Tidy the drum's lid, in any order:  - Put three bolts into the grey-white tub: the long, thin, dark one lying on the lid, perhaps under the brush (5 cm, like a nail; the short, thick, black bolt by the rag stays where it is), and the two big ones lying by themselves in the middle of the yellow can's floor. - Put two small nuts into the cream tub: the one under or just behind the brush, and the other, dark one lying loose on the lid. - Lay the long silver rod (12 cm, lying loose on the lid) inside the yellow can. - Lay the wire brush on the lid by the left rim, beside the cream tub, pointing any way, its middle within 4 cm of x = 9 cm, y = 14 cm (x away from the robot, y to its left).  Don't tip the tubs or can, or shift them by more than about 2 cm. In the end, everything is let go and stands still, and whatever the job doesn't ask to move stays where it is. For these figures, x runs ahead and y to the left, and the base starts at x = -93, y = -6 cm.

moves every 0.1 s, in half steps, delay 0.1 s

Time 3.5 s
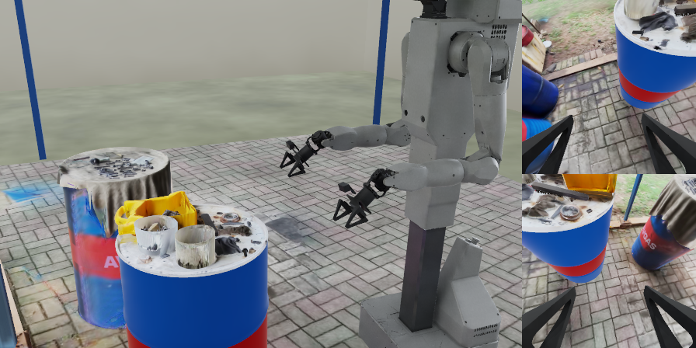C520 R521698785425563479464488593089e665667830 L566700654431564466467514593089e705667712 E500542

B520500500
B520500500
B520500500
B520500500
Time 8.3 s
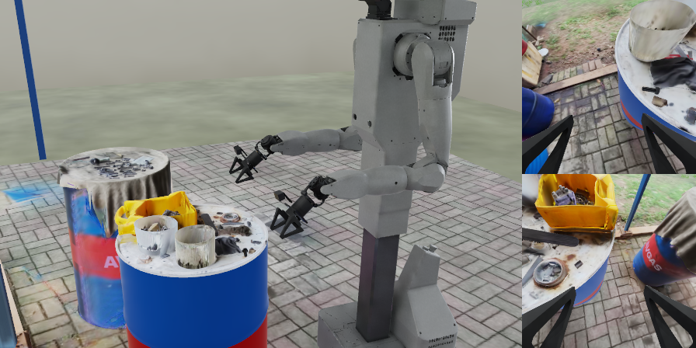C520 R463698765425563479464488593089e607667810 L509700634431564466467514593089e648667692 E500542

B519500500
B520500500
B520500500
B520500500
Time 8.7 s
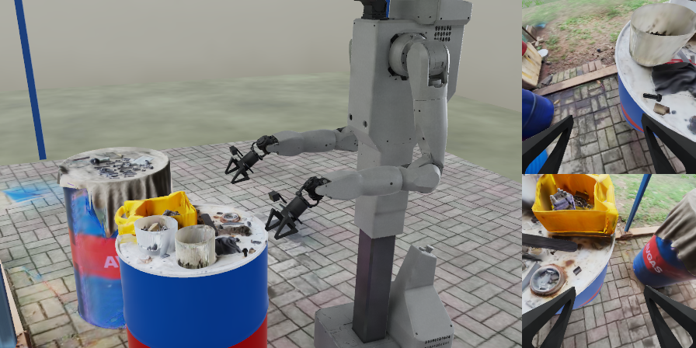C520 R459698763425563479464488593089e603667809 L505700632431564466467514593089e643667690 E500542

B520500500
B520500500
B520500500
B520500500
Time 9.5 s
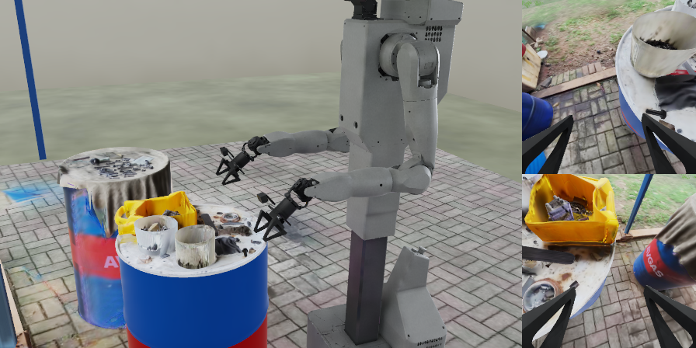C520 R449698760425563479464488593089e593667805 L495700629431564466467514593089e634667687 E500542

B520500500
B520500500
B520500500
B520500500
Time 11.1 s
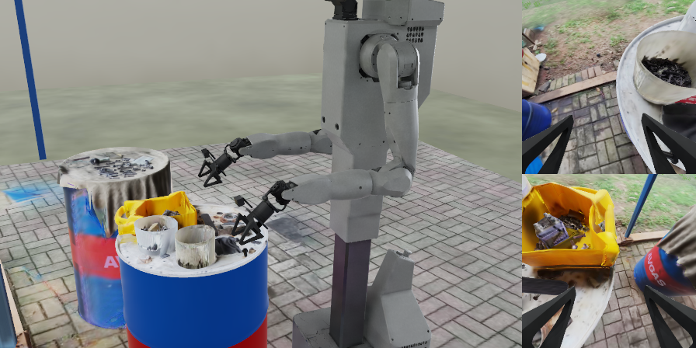C520 R430698753425563479464488593089e574667798 L476700622431564466467514593089e615667680 E500542

B520500500
B519500500
B519500500
B519500500
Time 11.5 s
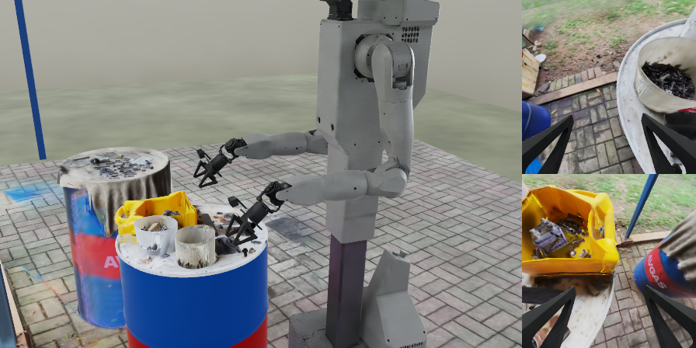C520 R425698752425563479464488593089e569667797 L471700621431564466467514593089e610667679 E500542

B520500500
B520500500
B520500500
B520500500
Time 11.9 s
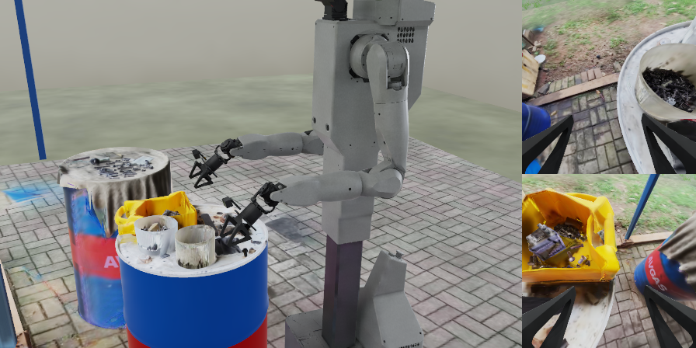C520 R420698750425563479464488593089e565667795 L466700619431564466467514593089e605667677 E500542

B520500500
B520500500
B520500500
B519500500
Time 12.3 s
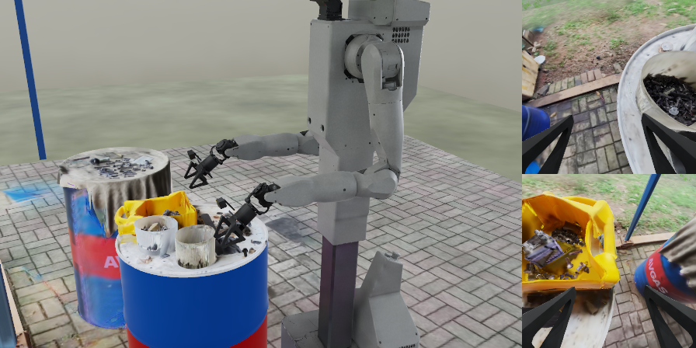C520 R416698748425563479464488593089e560667793 L462700617431564466467514593089e600667675 E500542

B519500500
B519500500
B520500500
B520500500
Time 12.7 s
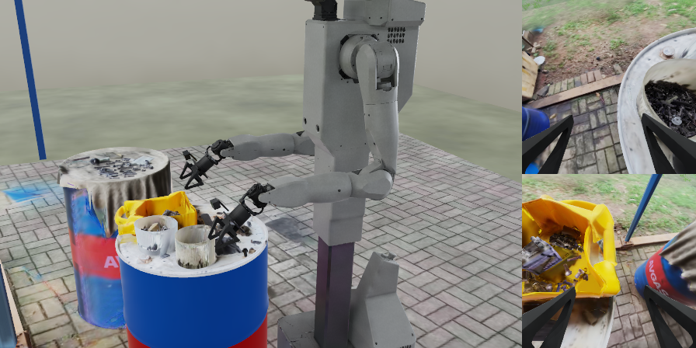C520 R411698747425563479464488593089e555667792 L457700616431564466467514593089e595667674 E500542

B520500500
B520500500
B520500500
B515500500
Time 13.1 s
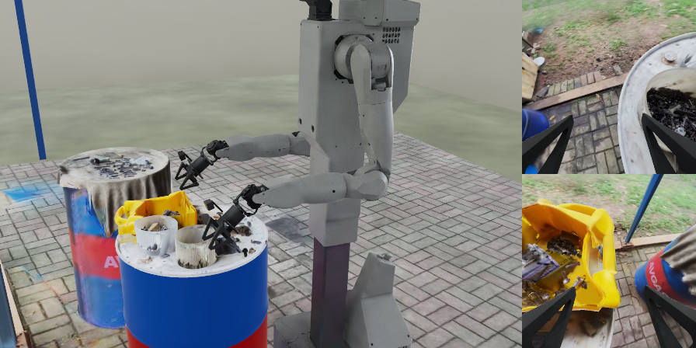C520 R406698745425563479464488593089e550667790 L452700614431564466467514593089e591667672 E500542

B509500500
hold
hold
hold
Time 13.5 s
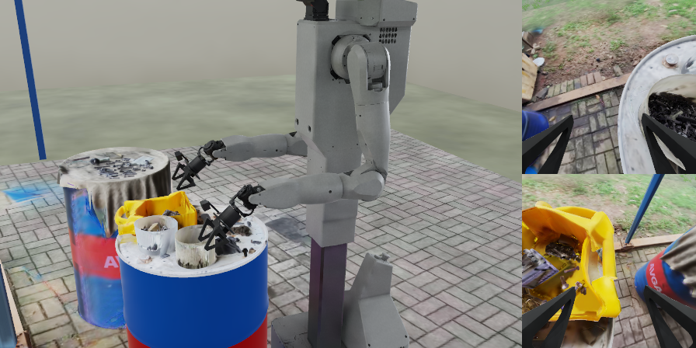C520 R404698744425563479464488593089e547667789 L449700613431564466467514593089e589667671 E500542

hold
R500500487501494498500 L498492531500510500500
R500500475501486496500 L496486560499522502500
R500498477501488496500 L497488558499522502500
R494494481503488499460 L503494546498520499468
R497496473501484496460 L502494549497522497468
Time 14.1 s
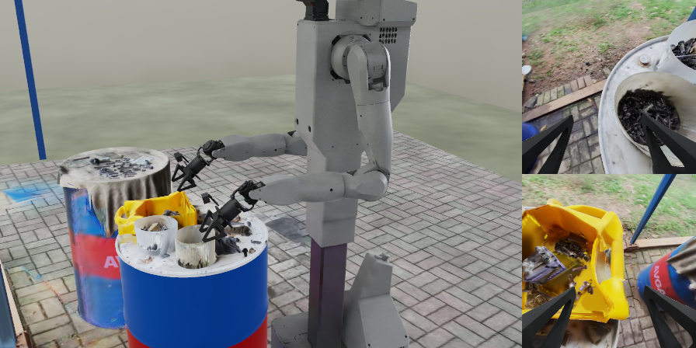C520 R404698740428565474457489590082e545667792 L448698625426563476479512597082e592667670 E500542

R497500471503484497460 L500494568498528495482
R495498473503484497469 L499496570498528495500
R497498467504482495485 L499498563498526495500
R495498471504482495500 L500498555498524495500
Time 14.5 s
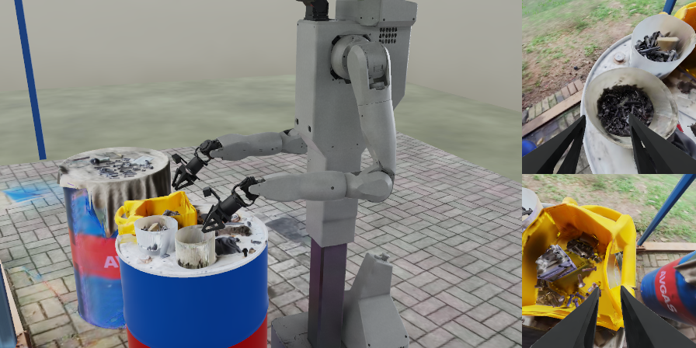C520 R405699734434567467447489584025e540666795 L447698639425565490498513599056e595666664 E500542

R492496474503484497500 L498498561498526495500
R493498476503482497500 L495496562496528494500
R497498473503484497500 L495494557496526494500
R493502483508486494500 L495492556496526494500
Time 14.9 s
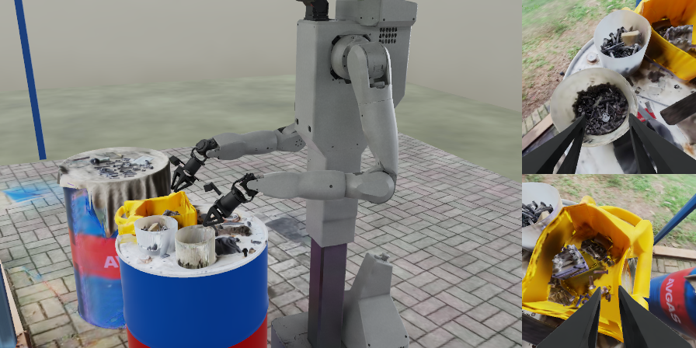C520 R405699727441570460436490576023e533665799 L448699653427568504517514598056e595665658 E500542

R494508487513488492500 L495494562498526495500
R495510490513490492500 L494494559498526495500
R492508493513492494500 L492494559495526496500
R494510492513490492500 L492494559493526495500
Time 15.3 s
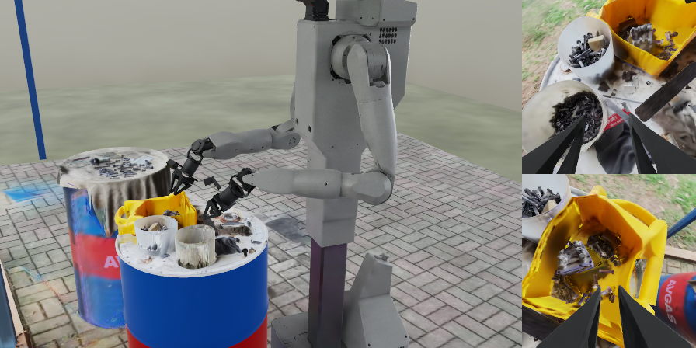C520 R405701724448576461430488570023e526663801 L447698667432571516536513592056e592664651 E500542

R496510492513490492500 L493496555495524496500
R491508495513492492500 L493494557494526498500e470494483
R491508495513492492500 L493496561494528498500
R494510492513492492500 L491498561495524496500
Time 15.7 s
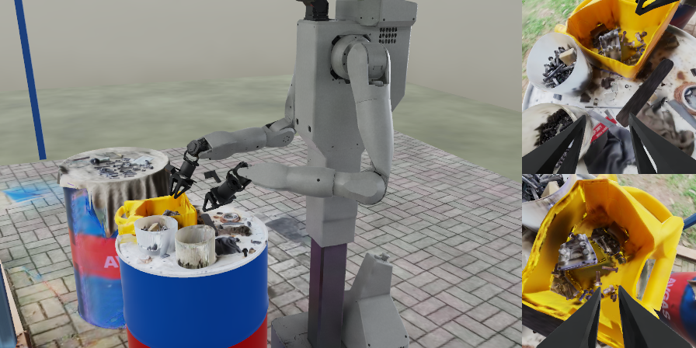C520 R405704722456583465424487564023e520661801 L447698681438574526553515583056e587662647 E500542

R494508494513490492500 L491498561495524496500
R496512494514492490500 L490498560493526495500
R505516479513494488500e521518393 L490498552493526495500
R516524465514490484500e506508405 L488504551489526496500
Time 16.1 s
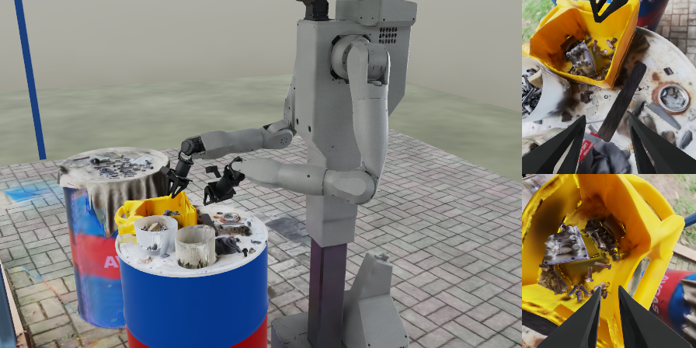C520 R402705724461588472420483558023e517662793 L447698696447577536569515571056e579661644 E500542

R511522468514488484500 L490514552483528494500e441490494
R498508476508492490500 L491510537487520493500
R488504492511494493500e478492467 L488518534486518493500
R490512499518492491500e477490464 L489528537480520491500
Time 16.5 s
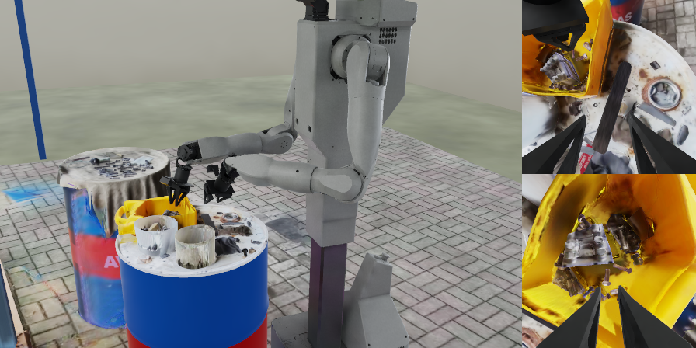C520 R405710718473593478415487550023e517662781 L446702704457583536581518556056e569659642 E500542

R498512489511494493500 L491522531484516492500
R502506477506492494500 L485512518484510497500
R500506489508494494500 L488520511482510496500e466496513
R496506494508494494500e492494461 L495526513484510492500e468498518
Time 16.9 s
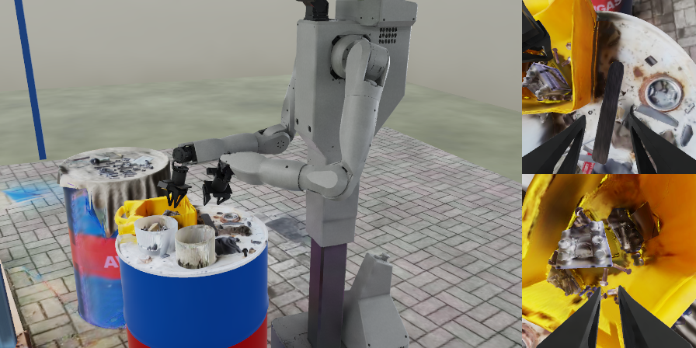C520 R405713717478596484412488545023e513661776 L446707709465589529587520545056e560657642 E500542

R492502499508496496500e501496456 L496518518489508494500
R499502491 L501510515495506496500
R510502476499496496500 L494504506494504500500
R503504491501498496500e506498466 L493508502492504499500
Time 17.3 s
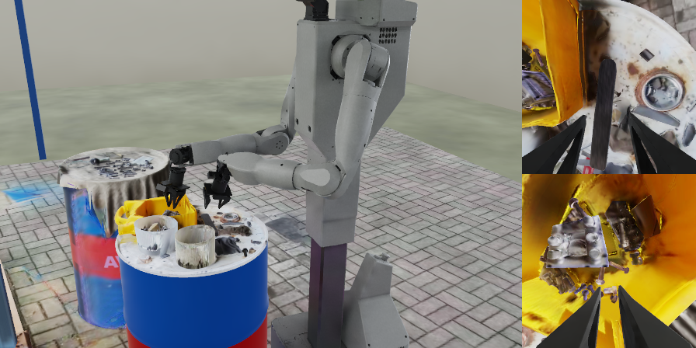C520 R404714717481597489411487543023e512660771 L446711712470592525590519538056e556657644 E500542

R499504496504498495500e504496457 L497512508491504497500e490504522
R499502491503498497500 L498510512493504495500e492508529
R507502481501494496500 L497508516494506498500
R501502490 L504512514497506497500
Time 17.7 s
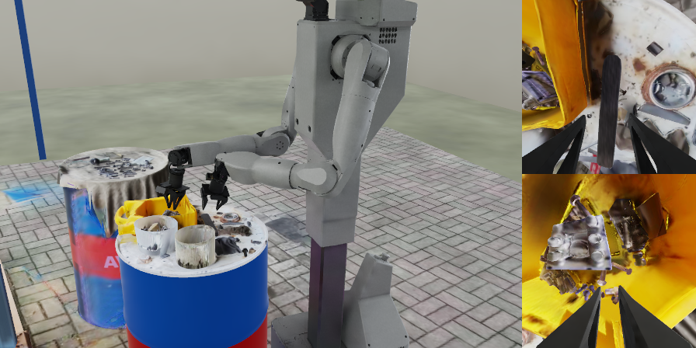C520 R404715717483598491410489541023e513659766 L445713712472594519592521535056e553657646 E500542

Re504496472 L501506504
Re505498474 L496498501e500504511
R503498492 L494496500e500504511
R507500486 L499498504
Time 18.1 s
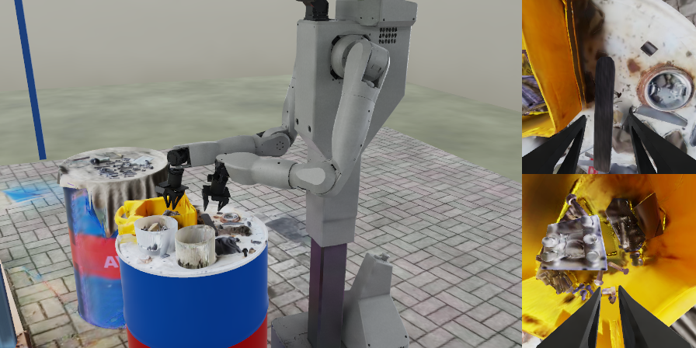C520 R403715718483598492409488540023e513659764 L445714713473594518592520533056e553657647 E500542

R501500496 L504502506
L504502506
hold
hold
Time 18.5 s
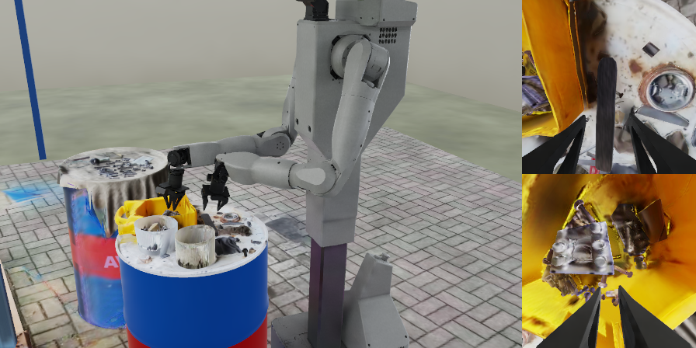C520 R404715716484598491409488540023e513659763 L445714713473594519592520532056e552657648 E500542

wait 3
L494502487489498496500
L488504475479496493500
L483508481484498497500
Re507498475 L478508490e502508526
R503522499503500499500e509496467 L491518495e518518534
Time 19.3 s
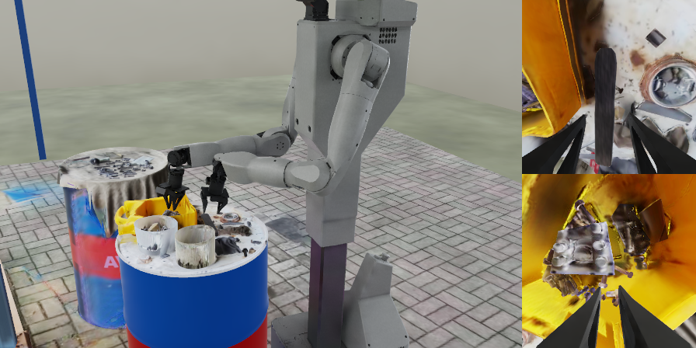C520 R404715717483598491409488540023e513659763 L443716710476597510593520532056e549656649 E500542

R508540490 L512530508
R512546491 L516528514
R504530499 L503520503
R500522506 L494518498e515512529
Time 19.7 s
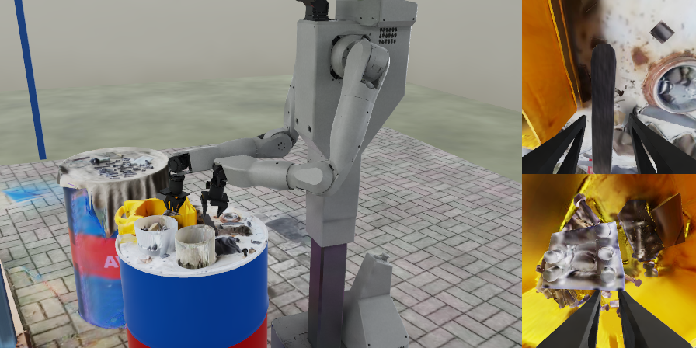C520 R405721715485598492409489539023e514659758 L445721711477597510593519531056e552658654 E500542

R499510504 L494512498e517512531
R501510504 L504516508
R499510504 L512522515
R498512506 L503518503
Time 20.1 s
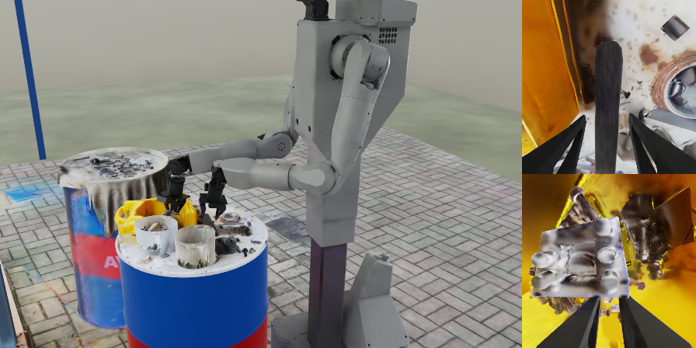C520 R405724715484598492409489540023e514658758 L443724710476597509593520532056e553660658 E500542

R498508506 L499508497e512508521
R497508501 L496502499e513508524
R497512501 L501506504
R499516502 L505508510
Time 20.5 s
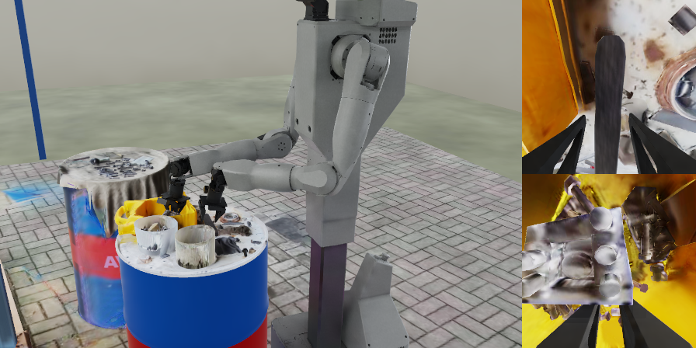C520 R405726716484598492409489540023e514658758 L443725709475597509592521532056e554661661 E500542

R499510504 L502506501
R497504503500498500478 L498500499500500500460
R499504504500498500478 L498498499502498501460e507504511
R495502507502500501490 L498498499500498500460e507504511
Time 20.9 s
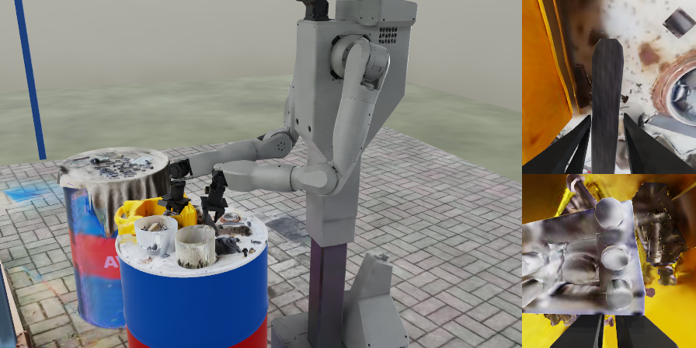C520 R406728715486599491409490539009e514658757 L443726710476597510593520532038e555661662 E500542

R495502507504500501493 L501500503499500502466
R495502507502500501493 L501500503500502500466
R495502507501500503493 L499498497500500500466
R496502505
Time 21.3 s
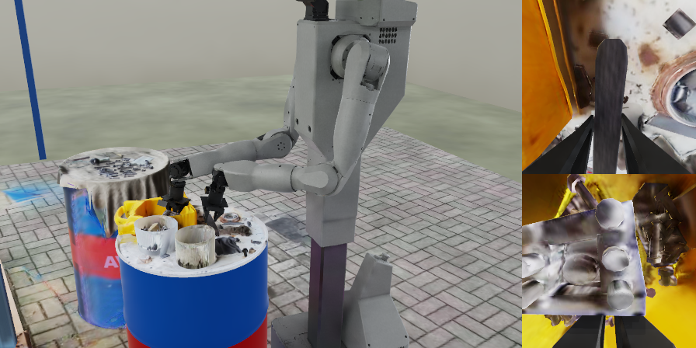C520 R406728715486599491409490539008e514658757 L443726710476597509593520532035e556662663 E500542

R496502505
R494500506
R494500506
R494500506
R494500506
R494500506
R496500505
R499500504
R499476502 L500476500
R501450498 L500452500
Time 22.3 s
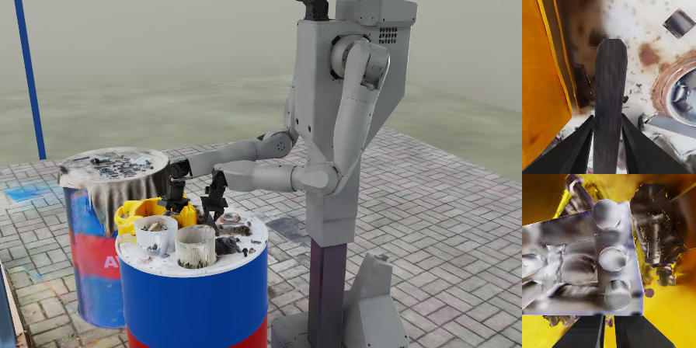C520 R405727716485598492409489539008e514658757 L444726710476597510593519532035e556662663 E500542

R505442493489498502493 L496458499
R502446494478496507493 L491478495e506504513
R506450500472496507493 L493496489e512506521
R509448503468496508493 L501502498
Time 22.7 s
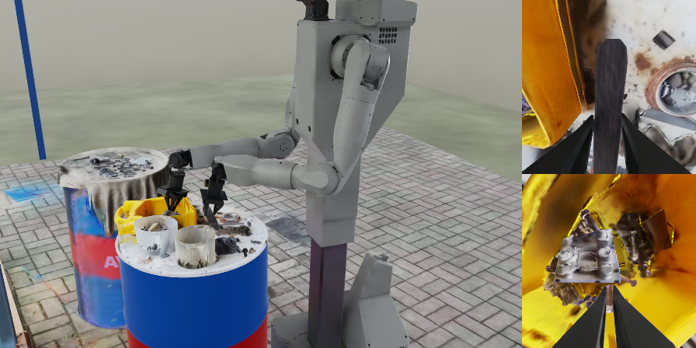C520 R404716714480596482408488539008e517660759 L443719710475596509592521532035e556662663 E500542

R510440495465496509493 L509504512
R508434490464496511493 L501498509
R506440466472490507493e508506520 L496496501e509506522
R505446443477486505493e490500518 L493496495e510506527
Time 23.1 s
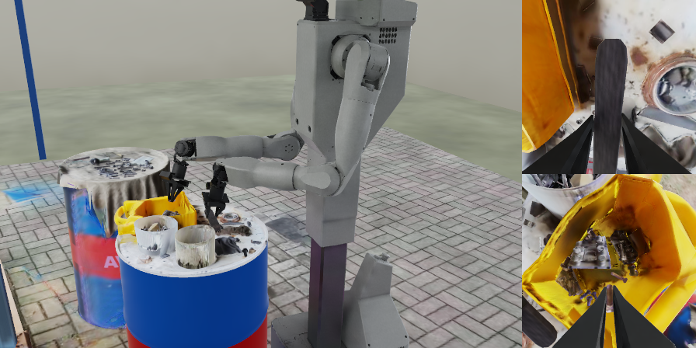C520 R404704714474588460408491539008e523662761 L445721710477597510593519532035e557663664 E500542

R503460448485486501493 L501498504
R489474454498490499493 L517494500503502499490
R489484435508488496493 L522488480502502501490
R492488419509484493493e440478490 L521482469e534508493
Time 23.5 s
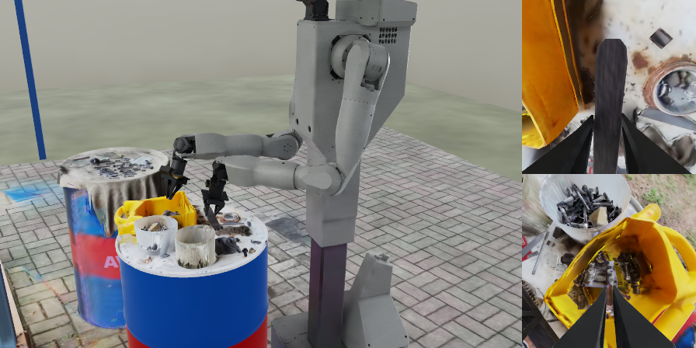C520 R404699705477585453406492532008e520661762 L445719713476596511593520531035e559663667 E500542

R494486415509484493493e436474488 L525488454500502500490e539508490
R491488423511486493493 L527490454499504502490
R483492439513490494493 L532492462
R487492428513488492493 L532496456500504500490
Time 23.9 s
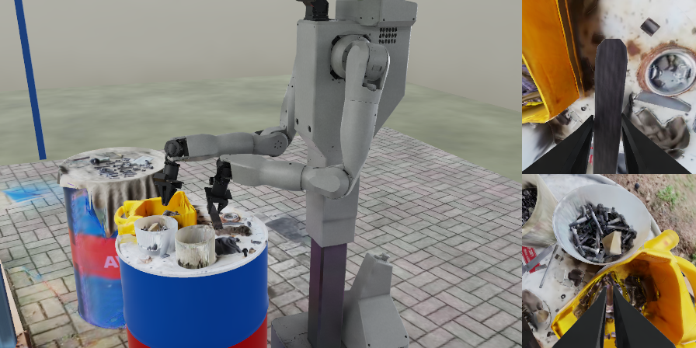C520 R402699689485590458403494522008e509656758 L449715707475596514593520529035e565664663 E500542

R492492419513484492493 L529496449
R494490413511484493493e439452456 L529496442498504499490
R493510428513486494493e445450458 L529496440498506499490
R490532444515488495493 L529496440498506499490
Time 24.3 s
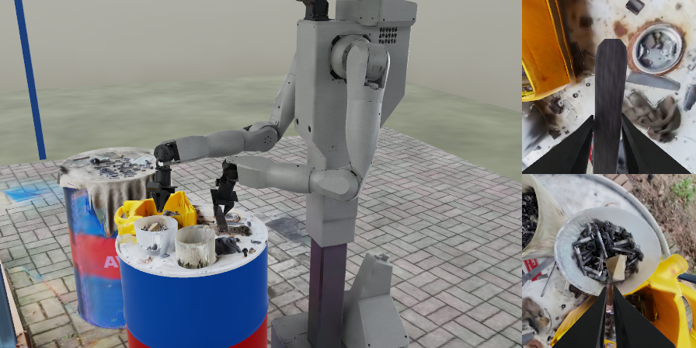C520 R401700675493594466401497512008e498648749 L455714700476596516594520526035e571664657 E500542

R491538459513490494493 L526500443498504499490
R499538472510492495493 L531500437498508499490
R503542486508494496493 L537500430498512499490
R504532495503496497493e482484498 L537500418497514501490
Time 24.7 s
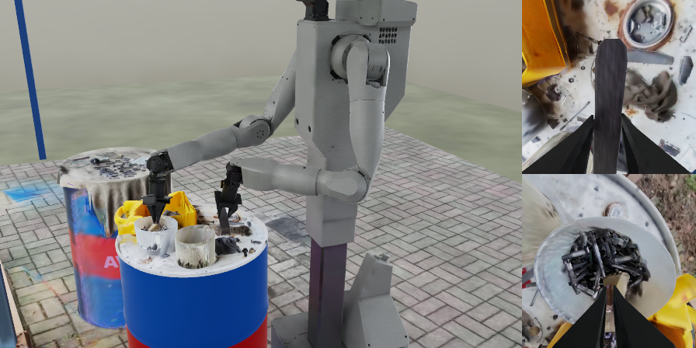C520 R399709669496596474400498506008e491640742 L460713691476595518596520521035e576663649 E500542

R508520496e487492506 L535502411496516501490
R502502501501500498521 L533502416496520499490
R492492506502500501521 L530500421496522499490
R499462504502492501517 L524500426496522501490
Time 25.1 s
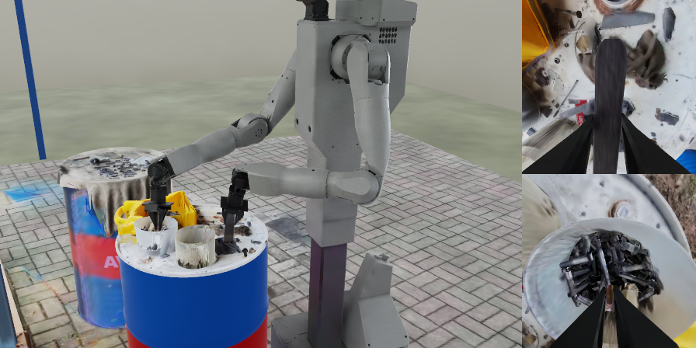C520 R400714668498597475400499504018e489638741 L467714678479595522598520508035e583659639 E500542

R504434501503484499500 L519498428496522501490
R500442500500488500500e482500532 L514500448496514501490
R510456518504480501500e485510550 L510498446497514501490
R528462541506468500500 L512500443497520501490
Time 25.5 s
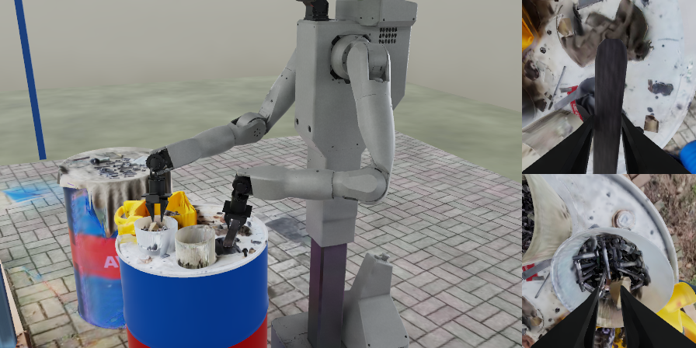C520 R401704667500597476400499495027e488639746 L471714669482595524598520494035e586655630 E500542

R536476559508462501500 L512500436496524501490
R543496564508464501500 L508500429494524500490
R552508563508464501500 L507500432496524501490
R555508561508462501500 L505500438496524501490
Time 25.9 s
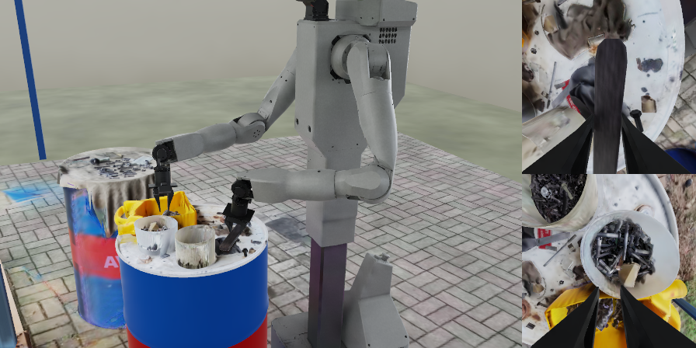C520 R407699677503598480405497470027e487643759 L473713660486595528595521477035e586652623 E500542

R552506563508462501500e500516585 L506502441496524501490
R550502562508462501500e496508585 L503500442496524501490
R548500568510462501500 L501500443496524501490
R545498566508464503500 L496500444496524501490
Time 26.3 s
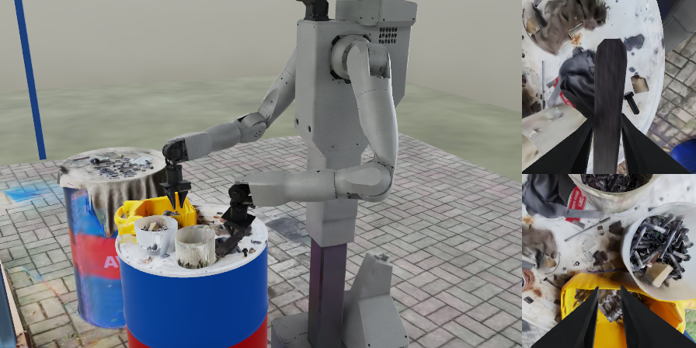C520 R418700687506599487417498444027e488647774 L475714652491595530589521460035e585648618 E500542

R552504563508462503500 L496500446496524501490
R557506562508462501500e497494588 L495498447496524501490
R559506561508462503500e491486592 L494500449494524500490
R546500569507462505500 L494500451494524500490
